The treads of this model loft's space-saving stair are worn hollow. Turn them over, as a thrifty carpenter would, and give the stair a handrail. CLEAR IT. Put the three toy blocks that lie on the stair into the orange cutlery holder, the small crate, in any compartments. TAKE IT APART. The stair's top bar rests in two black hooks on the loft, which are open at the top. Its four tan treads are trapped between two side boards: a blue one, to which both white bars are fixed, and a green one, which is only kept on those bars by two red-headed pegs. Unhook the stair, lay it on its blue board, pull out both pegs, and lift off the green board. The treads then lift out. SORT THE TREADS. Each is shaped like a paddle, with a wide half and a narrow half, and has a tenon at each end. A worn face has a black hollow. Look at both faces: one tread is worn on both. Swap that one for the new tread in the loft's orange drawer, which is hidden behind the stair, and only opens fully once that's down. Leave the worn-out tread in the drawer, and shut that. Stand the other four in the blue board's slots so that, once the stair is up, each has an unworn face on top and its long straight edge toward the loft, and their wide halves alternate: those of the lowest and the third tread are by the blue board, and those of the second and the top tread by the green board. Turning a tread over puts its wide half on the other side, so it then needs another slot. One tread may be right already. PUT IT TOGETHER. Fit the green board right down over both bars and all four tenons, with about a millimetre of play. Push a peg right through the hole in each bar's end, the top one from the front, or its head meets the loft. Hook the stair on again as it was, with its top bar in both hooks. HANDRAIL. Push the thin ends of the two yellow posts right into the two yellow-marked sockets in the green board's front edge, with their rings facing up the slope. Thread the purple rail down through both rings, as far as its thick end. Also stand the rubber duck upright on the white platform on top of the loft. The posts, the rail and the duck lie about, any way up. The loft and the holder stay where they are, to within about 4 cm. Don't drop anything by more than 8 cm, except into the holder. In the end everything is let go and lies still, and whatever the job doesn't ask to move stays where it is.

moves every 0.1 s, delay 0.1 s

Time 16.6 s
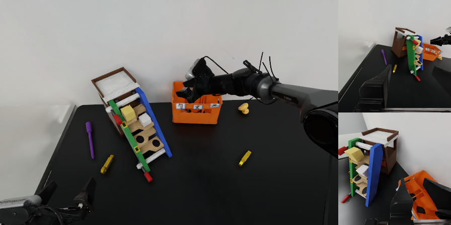C549 R503610373424549543548498588045 L437608290505533594599483501100

R468489472501508498500
R469491472500510499500
R471491472500511500500
R471492471500512501500
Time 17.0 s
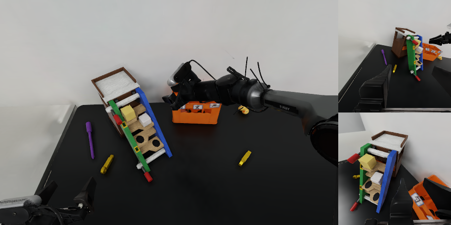C549 R492607364428551548553495584045 L437608290505533594599483501100

R471493469499513502500
R473494470499514502500
R475493467500514502500
R477491465501514503500
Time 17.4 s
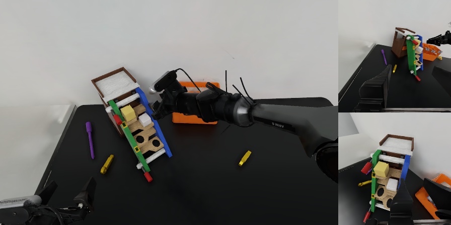C549 R482606354435551557564497577045 L437608290505533594599483501100

R480490465501514505500
R482489468503512506500
R486489474504509505500
R490489479504508504500
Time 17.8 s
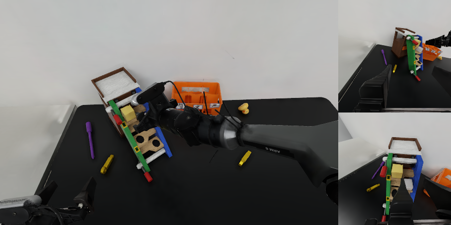C549 R474604343441548565574500567045 L437608290505533594599483501100

R493490483504507503500
R496491488503505502500
R495493492502505502500
R495496496501504503500
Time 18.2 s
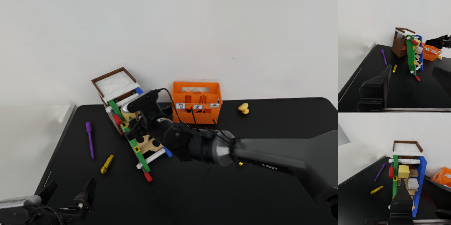C549 R471602338444545570578499563045 L437608290505533594599483501100

R493496498502504503500
R492497499502503503500
R492497502502502501500
R493497504
